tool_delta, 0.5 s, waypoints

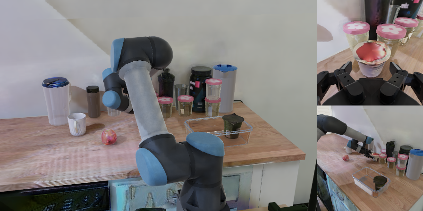R -72 656 1679, 48 47 74, 83 0 -55, 85. Camera 710, 0 35 94, 100 0 0

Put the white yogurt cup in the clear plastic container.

R499502531500500500501
